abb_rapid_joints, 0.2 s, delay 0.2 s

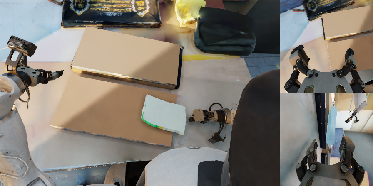R joints -86 -40 71 -90 -142 16 -74, 292 -162 64, 0 99 -14, 0 14 99, 74. L joints 77 -49 -124 -107 24 -29 -80, 457 454 268, 77 -28 -58, -36 -93 -3, 120. Camera 100 194 868, 37 -13 -92, -6 -99 11
T_ROB_R: MoveAbsJ [-85.8,-39.7,71.4,-89.6,-142.4,15.7,-73.8], vmax, fine, tool0;
T_ROB_R: g_MoveTo 73.6;
T_ROB_L: MoveAbsJ [77.4,-48.8,-124.3,-106.5,24.4,-29.4,-79.7], vmax, fine, tool0;
T_ROB_L: g_MoveTo 120.2;

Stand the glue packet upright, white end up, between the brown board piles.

T_ROB_R: MoveAbsJ [-85.7,-40.6,70.1,-91.9,-144.1,14.4,-71.0], vmax, fine, tool0;
T_ROB_R: g_MoveTo 72.1;
